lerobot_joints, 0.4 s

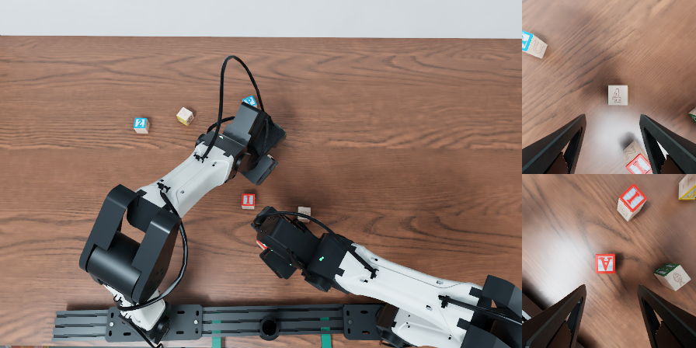R joints 60 78 38 -27 6 12, 161 -14 71, 28 29 -92, 72 -70 1, 63. L joints -30 106 68 -28 7 13, 358 31 73, 29 -28 -91, -69 -72 0, 63. Camera 27 24 892, 34 0 -94, 0 -100 0
{"right_j1.pos": 59.8, "right_j2.pos": 78.2, "right_j3.pos": 37.6, "right_j4.pos": -26.6, "right_j5.pos": 5.5, "right_j6.pos": 11.8, "right_grip.pos": 70, "left_j1.pos": -29.9, "left_j2.pos": 106.1, "left_j3.pos": 67.7, "left_j4.pos": -28.0, "left_j5.pos": 7.1, "left_j6.pos": 13.4, "left_grip.pos": 69}

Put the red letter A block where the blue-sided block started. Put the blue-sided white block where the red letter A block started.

{"right_j1.pos": 59.8, "right_j2.pos": 78.2, "right_j3.pos": 38.1, "right_j4.pos": -26.6, "right_j5.pos": 5.6, "right_j6.pos": 11.8, "right_grip.pos": 71, "left_j1.pos": -30.0, "left_j2.pos": 106.5, "left_j3.pos": 67.9, "left_j4.pos": -28.0, "left_j5.pos": 7.4, "left_j6.pos": 13.5, "left_grip.pos": 70}
